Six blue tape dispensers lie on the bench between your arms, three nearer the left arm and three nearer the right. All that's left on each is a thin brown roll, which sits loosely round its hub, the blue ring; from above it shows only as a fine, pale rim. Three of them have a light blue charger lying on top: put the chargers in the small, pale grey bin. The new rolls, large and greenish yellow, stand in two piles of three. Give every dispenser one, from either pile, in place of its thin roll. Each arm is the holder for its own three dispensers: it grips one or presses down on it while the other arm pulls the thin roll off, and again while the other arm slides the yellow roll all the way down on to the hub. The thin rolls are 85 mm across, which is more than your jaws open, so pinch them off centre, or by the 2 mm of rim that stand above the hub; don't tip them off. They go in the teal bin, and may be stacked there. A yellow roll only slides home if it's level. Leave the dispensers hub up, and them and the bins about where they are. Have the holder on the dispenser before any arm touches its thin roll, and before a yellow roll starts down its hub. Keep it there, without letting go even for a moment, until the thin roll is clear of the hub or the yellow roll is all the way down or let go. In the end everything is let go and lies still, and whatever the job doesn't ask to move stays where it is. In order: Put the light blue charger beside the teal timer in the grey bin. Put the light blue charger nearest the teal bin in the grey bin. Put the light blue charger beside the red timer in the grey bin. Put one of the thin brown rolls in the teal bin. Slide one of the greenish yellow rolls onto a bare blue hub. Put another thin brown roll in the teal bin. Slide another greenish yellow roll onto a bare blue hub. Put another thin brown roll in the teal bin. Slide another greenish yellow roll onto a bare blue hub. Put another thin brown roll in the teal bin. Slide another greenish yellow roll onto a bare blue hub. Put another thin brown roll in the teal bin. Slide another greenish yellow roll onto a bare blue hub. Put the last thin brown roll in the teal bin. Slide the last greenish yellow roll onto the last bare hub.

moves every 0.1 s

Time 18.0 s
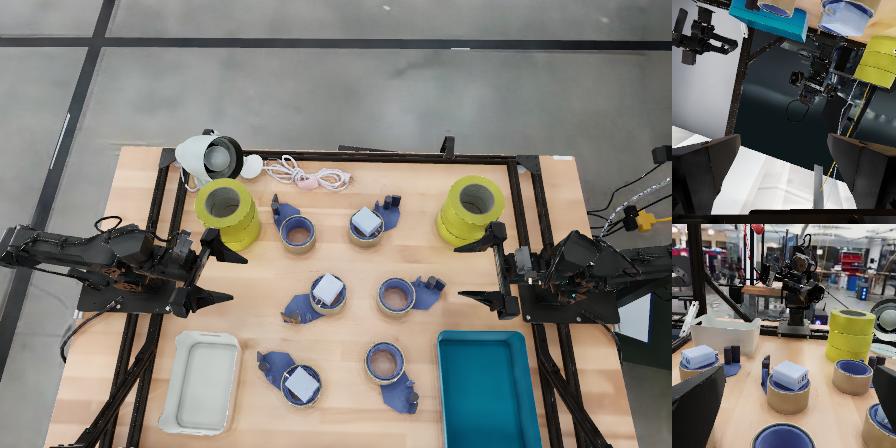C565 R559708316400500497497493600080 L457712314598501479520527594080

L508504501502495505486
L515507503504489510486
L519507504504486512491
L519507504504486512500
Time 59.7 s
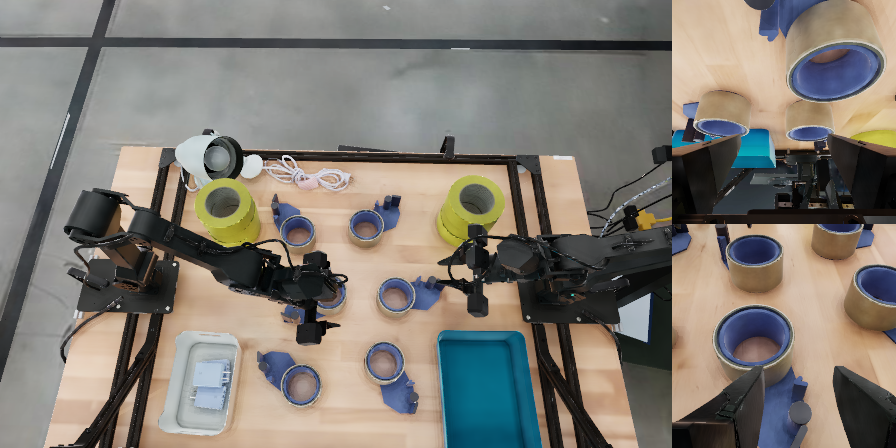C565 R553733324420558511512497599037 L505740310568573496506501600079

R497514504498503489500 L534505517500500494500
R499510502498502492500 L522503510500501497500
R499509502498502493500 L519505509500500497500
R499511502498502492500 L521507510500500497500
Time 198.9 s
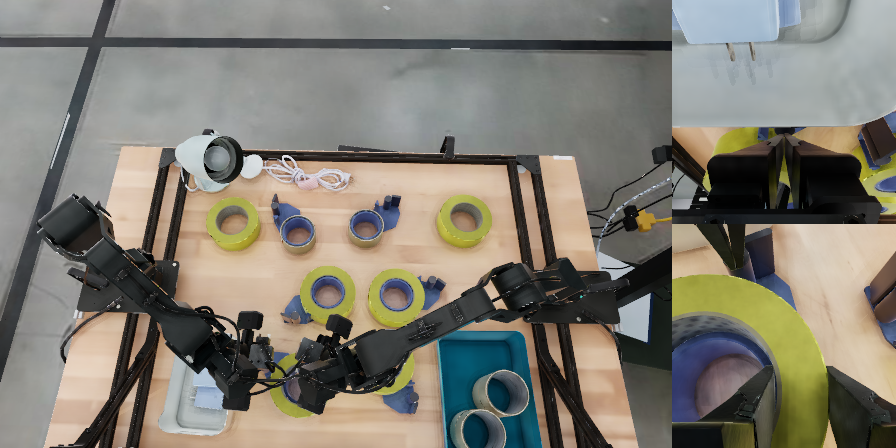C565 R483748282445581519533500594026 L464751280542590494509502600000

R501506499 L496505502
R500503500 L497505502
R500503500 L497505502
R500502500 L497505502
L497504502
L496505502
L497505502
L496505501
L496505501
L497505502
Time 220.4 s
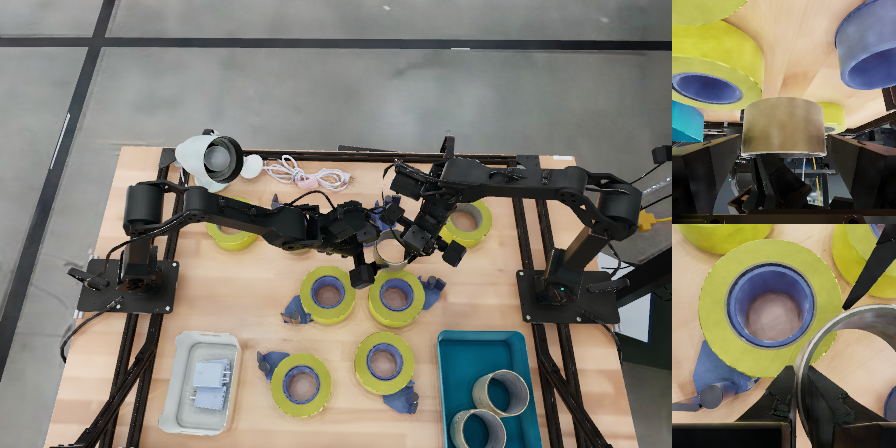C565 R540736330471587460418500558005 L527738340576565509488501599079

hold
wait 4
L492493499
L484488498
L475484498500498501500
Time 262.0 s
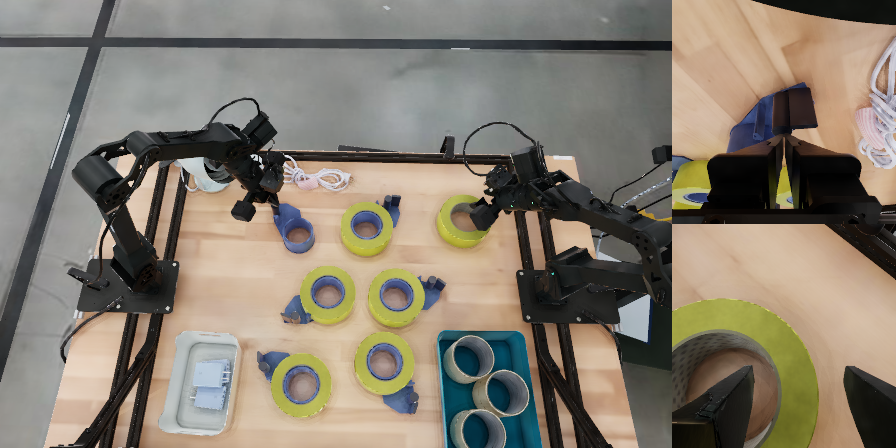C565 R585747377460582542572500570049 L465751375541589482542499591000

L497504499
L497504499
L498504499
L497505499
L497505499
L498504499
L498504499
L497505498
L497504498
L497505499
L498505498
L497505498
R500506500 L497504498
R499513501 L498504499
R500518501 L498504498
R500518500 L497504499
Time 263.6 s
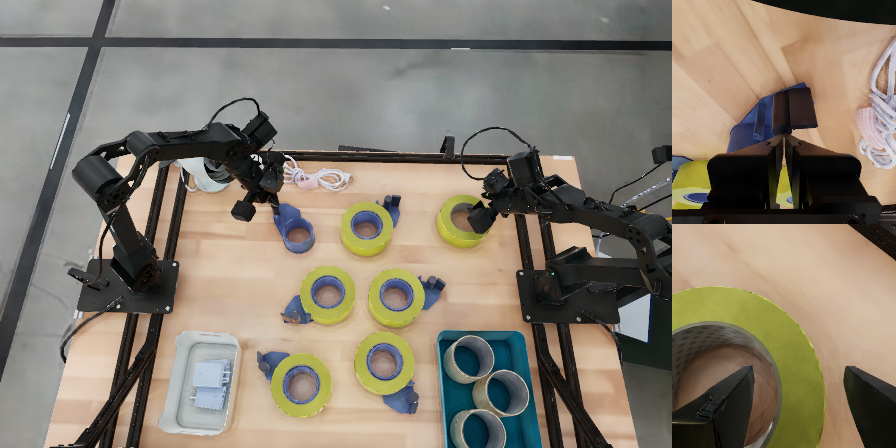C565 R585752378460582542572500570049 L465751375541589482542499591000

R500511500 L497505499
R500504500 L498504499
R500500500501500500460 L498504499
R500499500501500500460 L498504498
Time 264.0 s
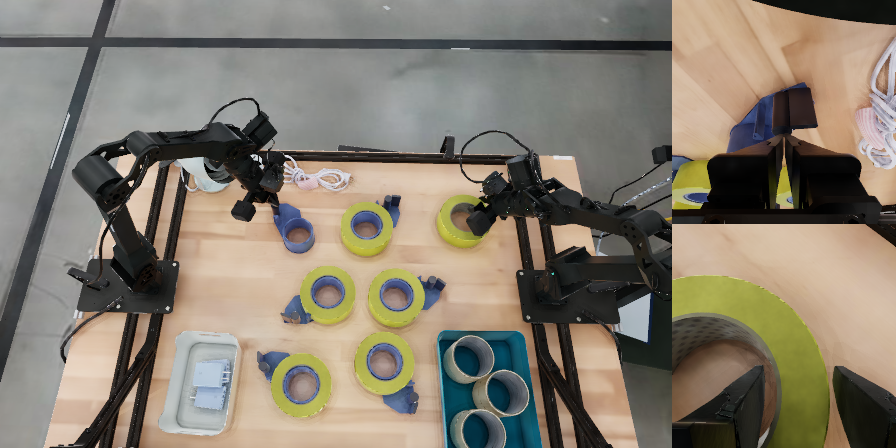C565 R585754377460581542572499570031 L465751375541589482542499591000

R500500500500500500464 L497505498
R500500500500500500475 L497505499
R500500500500500500475 L497504499
R500500500500500500475 L498504498
R500489500 L498504498
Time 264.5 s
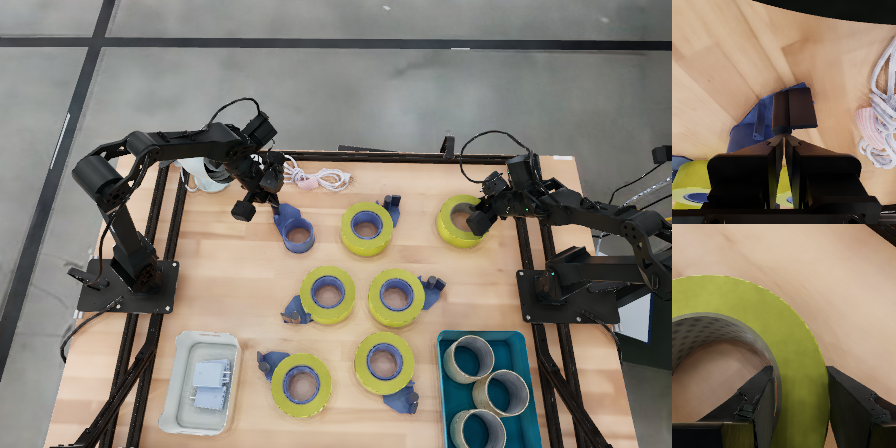C565 R585754377460581542572499570026 L465751375541589482542499591000

R500478500 L497504499
R499471501 L497505499
R499471501 L498504499
R499482501 L498505498
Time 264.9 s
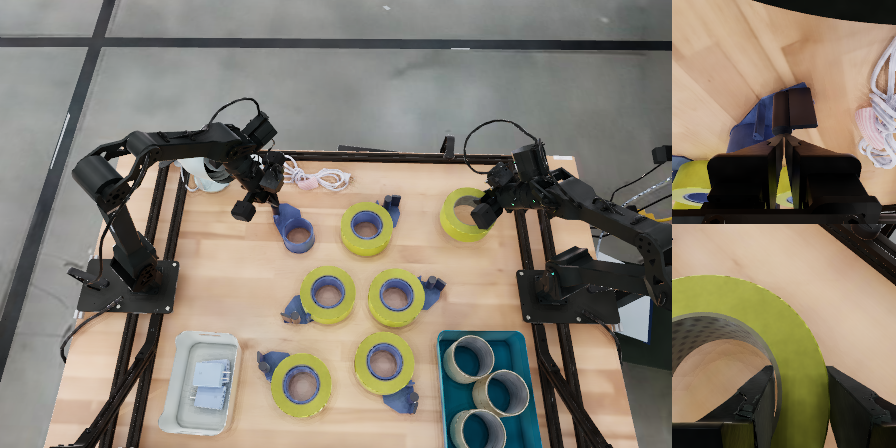C565 R585744377460582542572499570026 L465751375541589482542499591000

R499493500 L497504499
L497504499
L498504499
L498504498
L497505499
L497505499
L497504498
L498504499
L497505499
L497504499
L497505498
L498504499
L497504498
L497505499
L498505498
L498504499
L497505498
L497504499
L497505499
L498504499
L498505498
L497504499
L498504499
L497505499
L498504499
L497504498
L497505499
R489497499 L497505498
R478494498 L498504499
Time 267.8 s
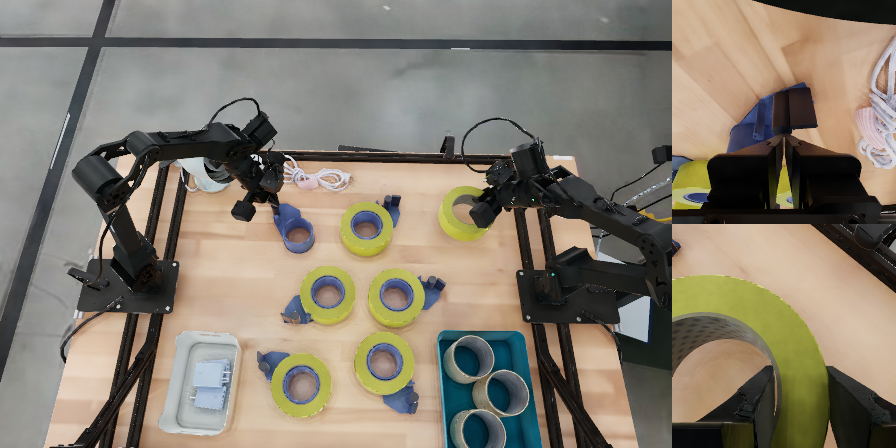C565 R582743377460582542571499570026 L465751375541589482542499591000

R469492496 L498504499
R466491496 L497504499
R466491497500501501490 L498505499
R466492497 L497505499
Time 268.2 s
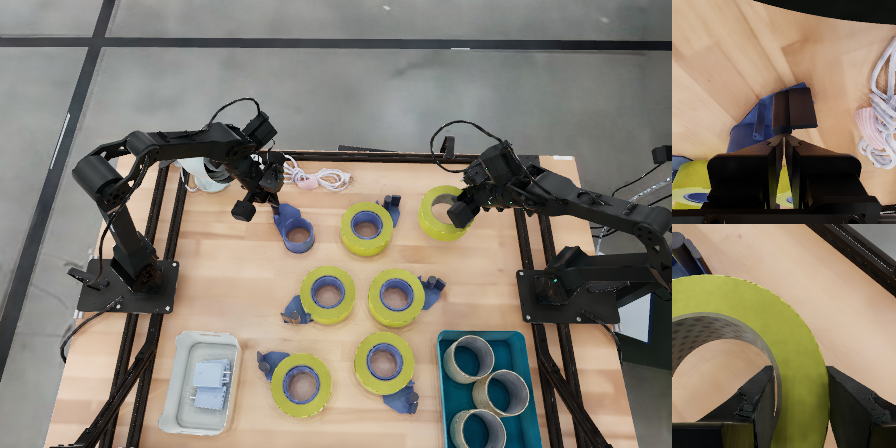C565 R569739376460581542572499570026 L465751375541589482542499591000

R465493497 L497504499
R465493496 L497504499
R466494497 L497505498
R464493497500501501490 L497505499
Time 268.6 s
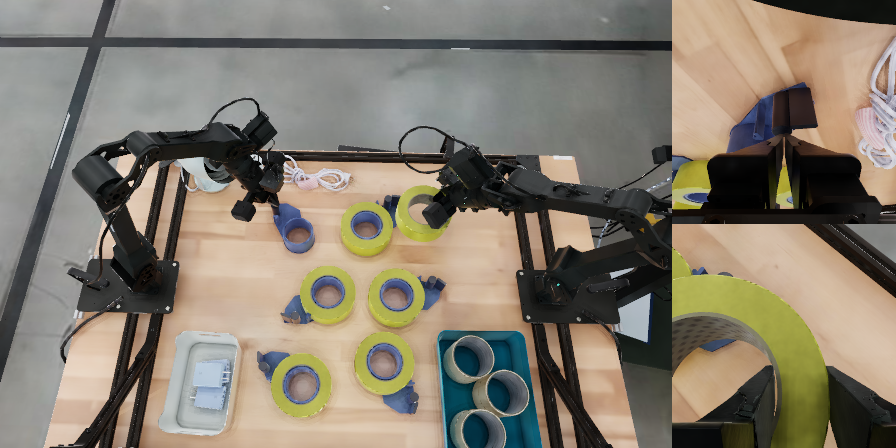C565 R555737374460581542572499570026 L465751375541589482542499591000

R465493497 L498505498
R465493497 L498504499
R464494497 L498504499
R465495496 L498504498
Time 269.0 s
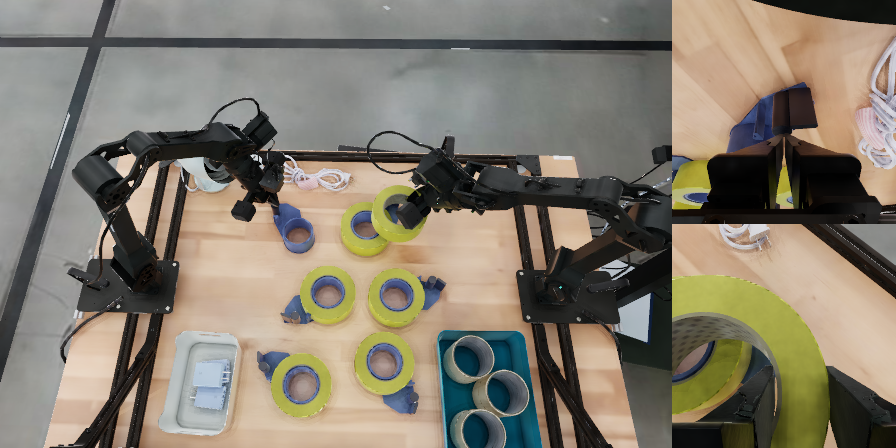C565 R541735373460581542572500569026 L465751375541589482542499591000

R465494496500501500490 L497504499
R465494497 L497505499
R466494497 L498504499
R465496497500501501490 L498504499
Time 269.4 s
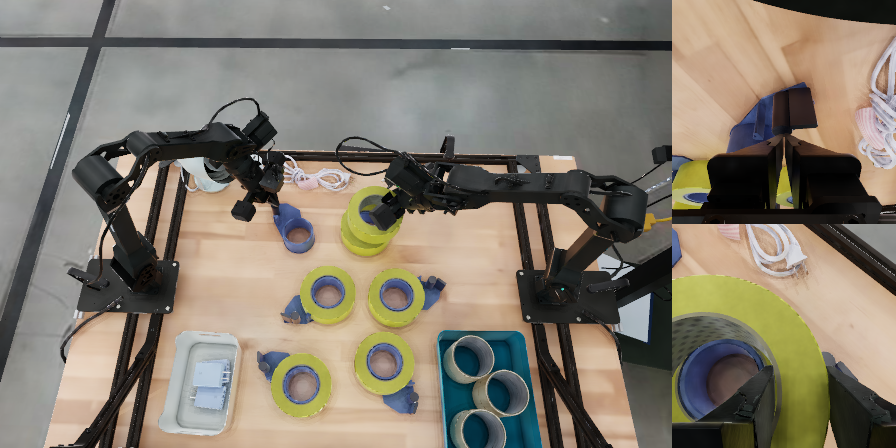C565 R527733371460581543573500569026 L465751375541589482542499591000

R464496497 L498505498
R465495497 L497505499
R466496496 L497504499
R464496497 L497504498
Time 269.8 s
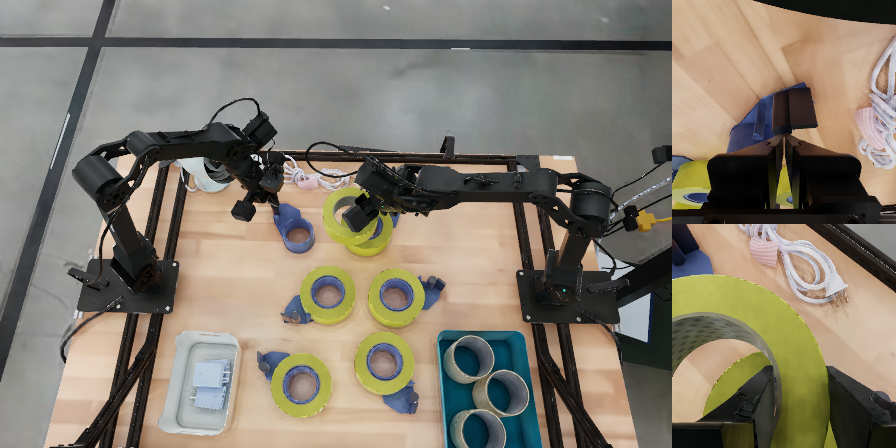C565 R513732370460581543573500568026 L465751375541589482542499591000

R465497497 L497505498
R466498497 L497505499
R464499496501501501490 L497504499
R465499497 L497504499
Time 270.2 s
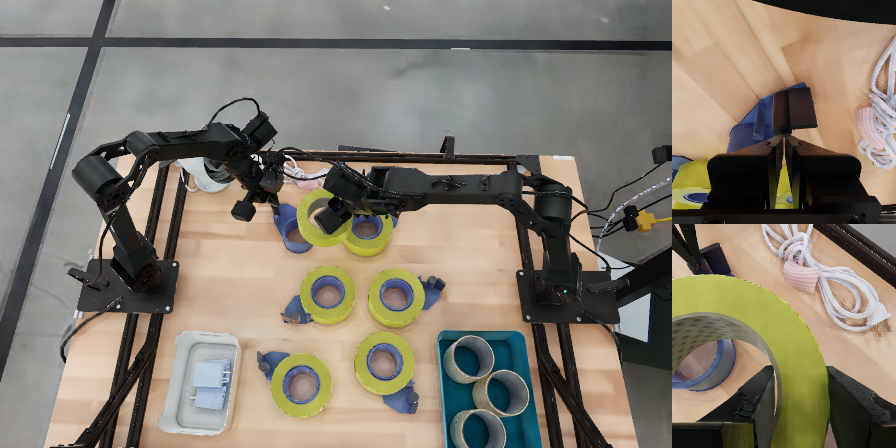C565 R498732369460581544574500568026 L465751375541589482542499591000

R469502497 L498504499
R475505498 L498504499
R479505498 L498504498
R483504499 L497504499
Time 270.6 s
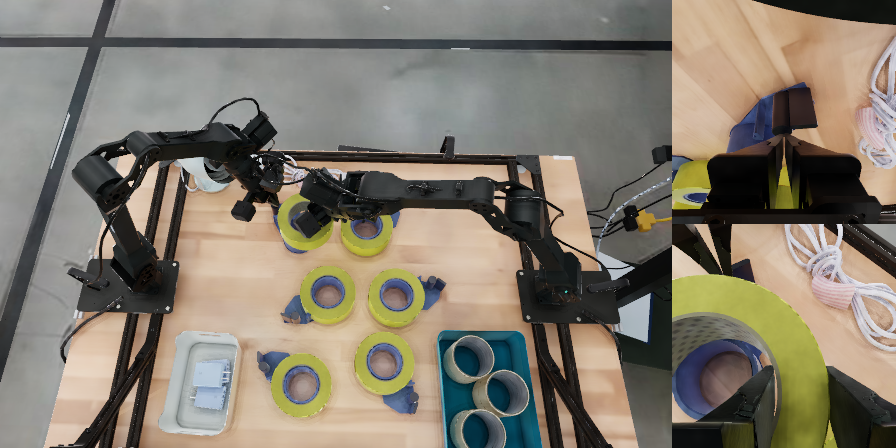C565 R489734368460581544574500568026 L465751375541589482542499591000

R487503499 L498504499
R491504499 L498504499
R495506499 L497504499
R497506500 L497505499
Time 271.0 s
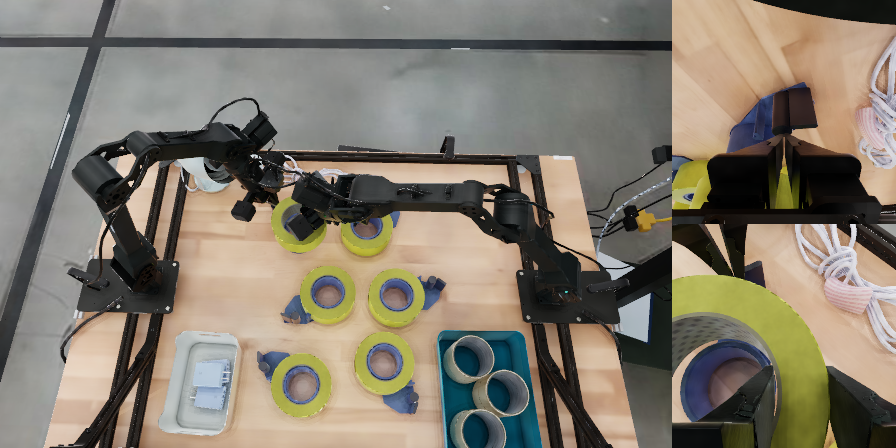C565 R485737367460581544574500568026 L465751375541589482542499591000

R497504500 L497504499
R497505500 L497504499
R497504500 L498504499
R497503500 L498505498
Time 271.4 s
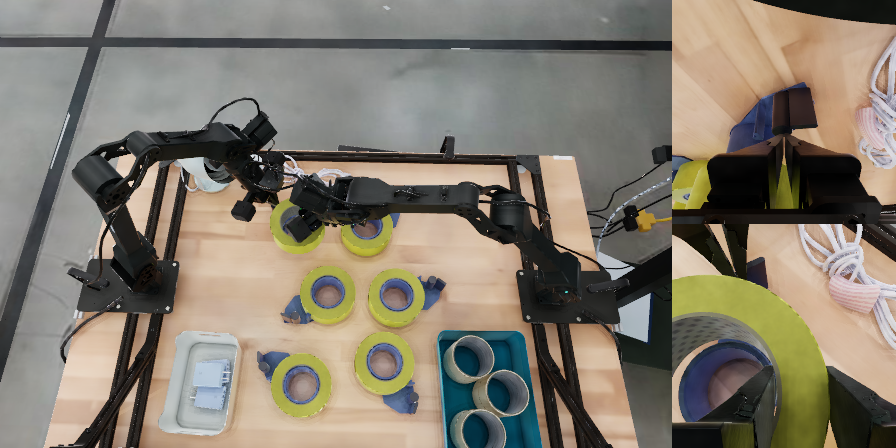C565 R484739367460581544574499568026 L465751375541589482542499591000

R498503500 L497505499
L497504499
L497505499
L498504499
L498504499
L497504499
L497504499
L497504499
L498504499
L498504499
L497505499
L497505499
L497504499
L498505498
L498505498
L497504499
L497504499
L497505498
L498504499
L498504499
R500503500499501500490 L497504499
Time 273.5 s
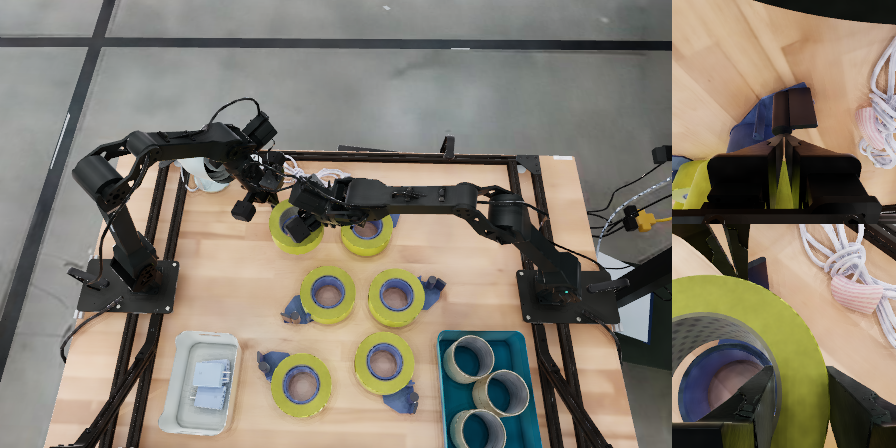C565 R484739367460581544574500567026 L465751375541589482542499591000

R499505500 L497505499
R499509500 L497505499
R499513500 L497505498
R500514500 L497504498
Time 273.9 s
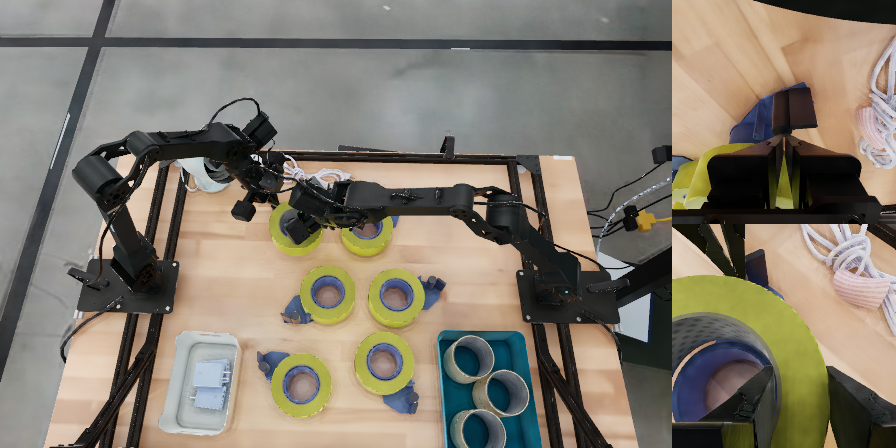C565 R484743367461581544575500567026 L465751375541589482542499591000

R500513500 L498504498
R500509500 L497505499
R500506499 L497505499
R500504500 L497504499
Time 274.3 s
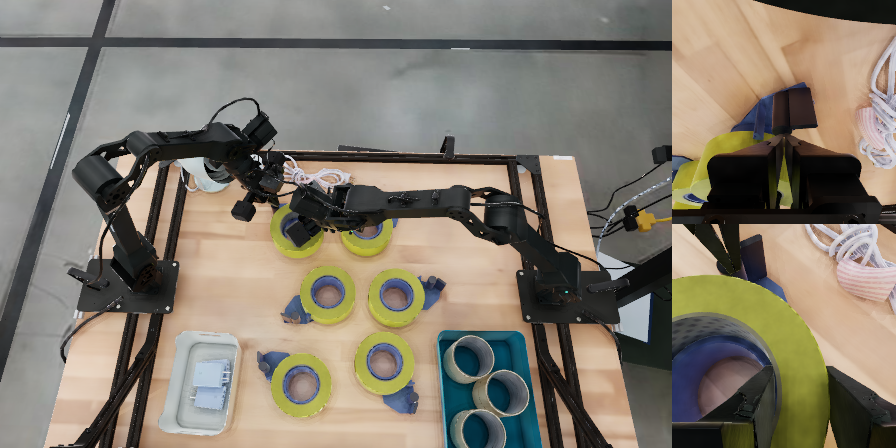C565 R484746367461581544575500567026 L465751375541589482542499591000

R500505500 L497505499
R500506500 L498504499
R500506499 L497504499
R500506500 L497504499
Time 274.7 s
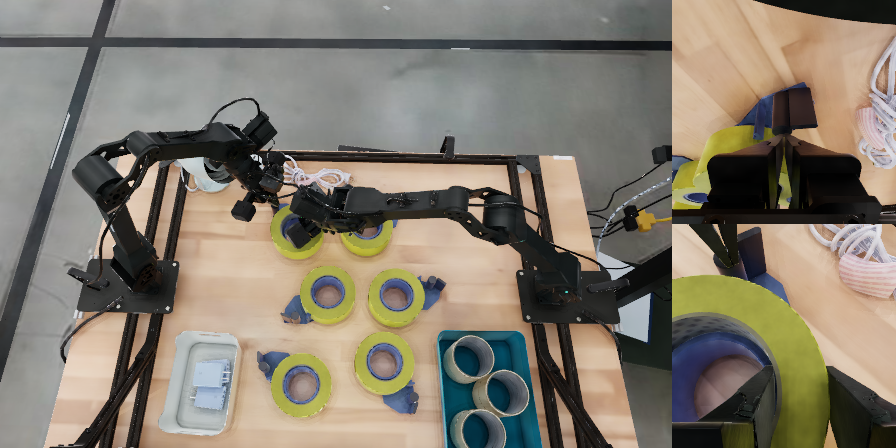C565 R484748367461581544575500567026 L465751375541589482542499591000

R500505500 L498504499
R500503499 L498504498
L497504499
L497505499
L497505499
L498504499
L497505498
L497504498
L497505498
L497505499
L497505499
L497504499
L497504499
L498504499
L498504498
L498504499
L497504499
L497504499
L498505499
L497505499
L497504499
L497504498
R500500500499500500514 L498505498
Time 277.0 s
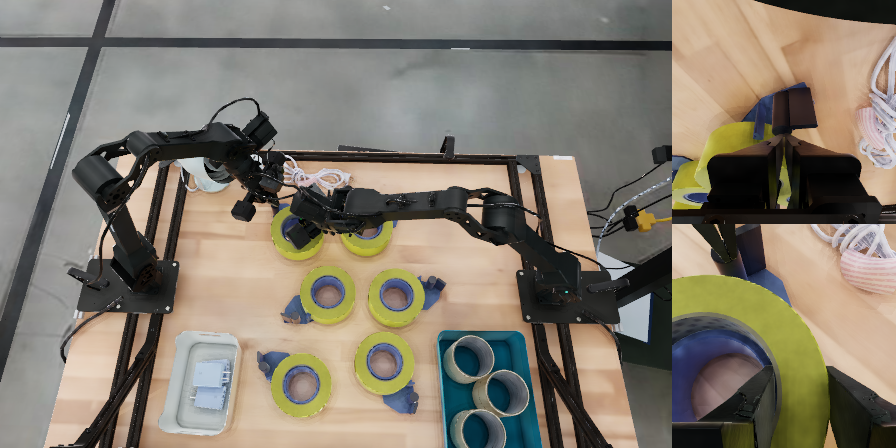C565 R484749367461581544575500567026 L465751375541589482542499591000

R501500500499500500511 L497505499
R500499500499500501509 L497505499
R501503501 L497504499
R501503501 L497504499
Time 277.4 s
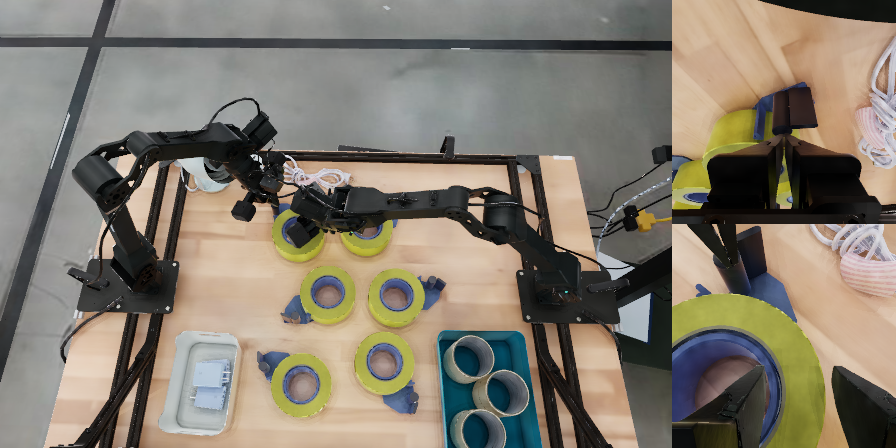C565 R484748368460581544575501567036 L465751375541589482542499591000

L497504498
L498504499
L498504499
R501491499 L497504499
R501479499 L497504499
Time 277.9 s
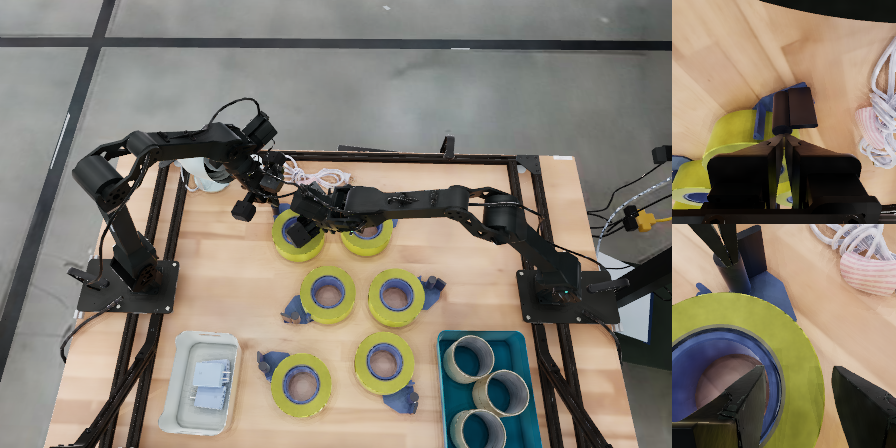C565 R484747367460581543575501567036 L465751375541589482542499591000

R511469497500500500540 L497494499
R521465494500500500540 L497484498
R528471491500500500533 L493473496500500501540
R530478491500500500514 L490468493501500499540
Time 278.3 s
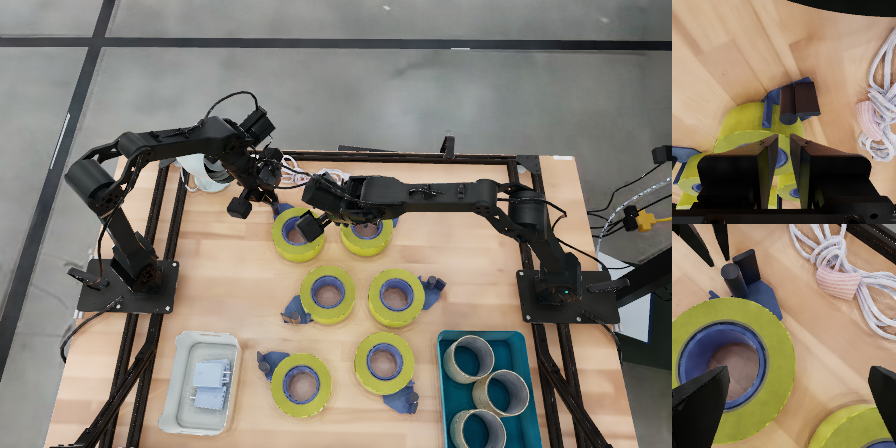C565 R492734365460581543574501567077 L463744373539590481542501591019

R525485492 L490474493501500499540
R515487495 L485478490501500499540
R507489497 L480480486500500499537
R505491499 L479482485500500499523
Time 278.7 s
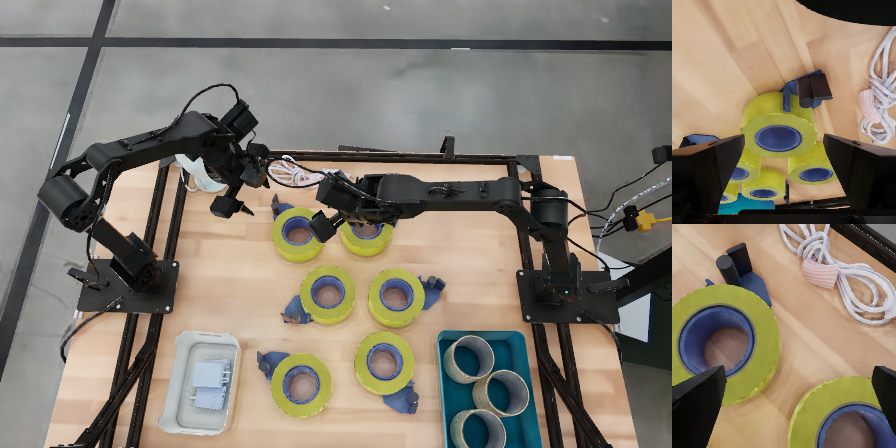C565 R497729363460581543574501567079 L456735369540590482542499591075

R503494499 L487489491500500500507
R502487500 L492489495
R500479500 L493485495
R501484501 L496485497
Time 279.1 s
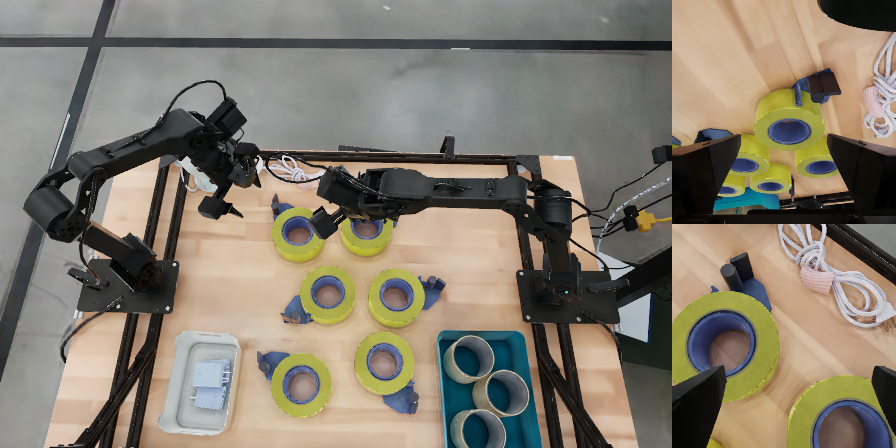C565 R498723363460581543574501567079 L453730366540590482542500591079

R500495500 L498489499
L500492500
L500493501
L500494500
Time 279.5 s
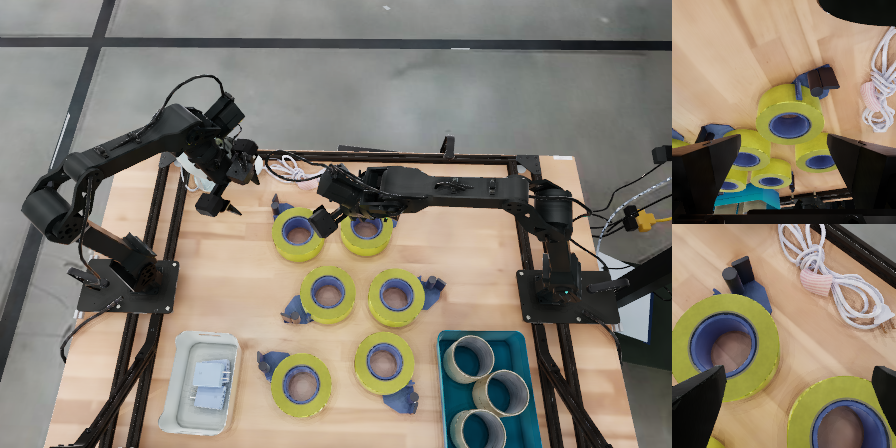C565 R498723363460581543574501567079 L452727366540590482542500591079

L500495500
L500495500
L500494501
L500496501
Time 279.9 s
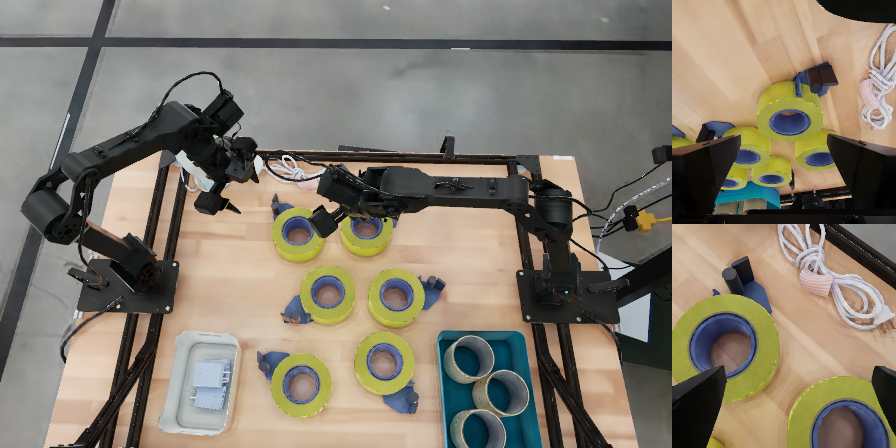C565 R498723363460581543574501567079 L452725366540590482542500591079

L500498501
hold
hold
hold
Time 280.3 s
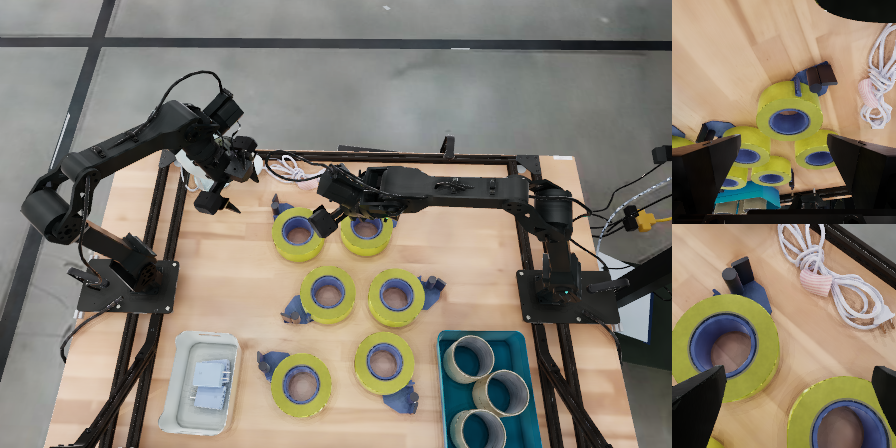C565 R498723363460581543574501567079 L452725366540590482542499591079

hold
hold
hold
hold
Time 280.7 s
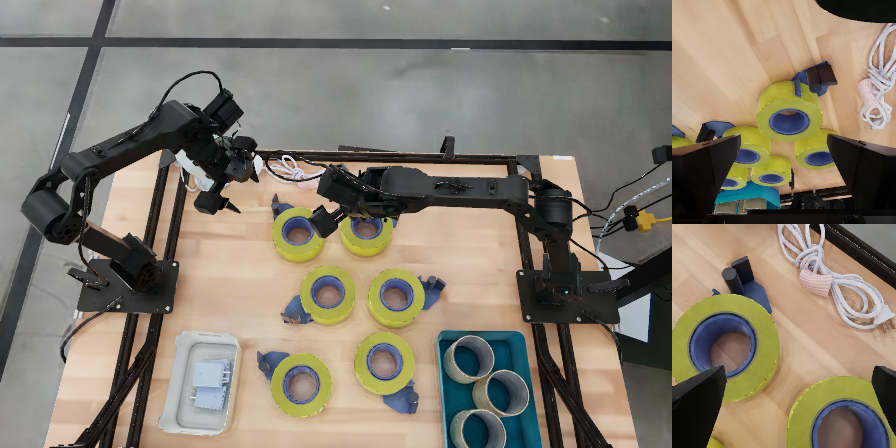C565 R498723363460581543574501567079 L452725366540590482542499591079

hold
hold
hold
hold
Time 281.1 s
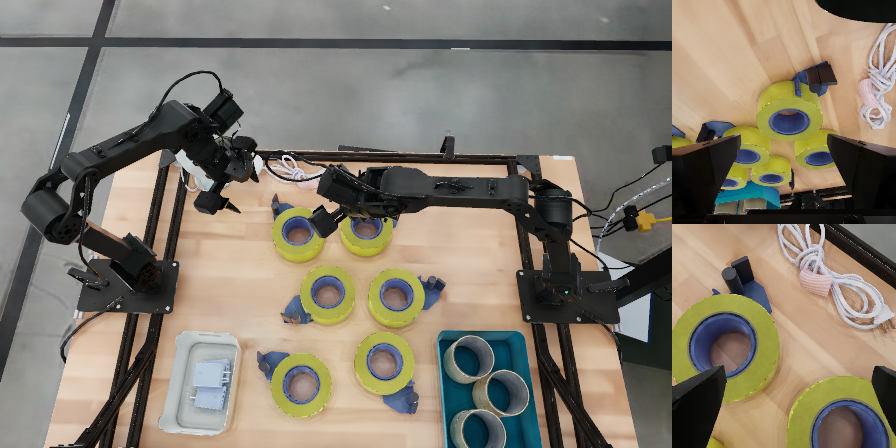C565 R498723363460581543574501567079 L452725366540590482542499591079

done
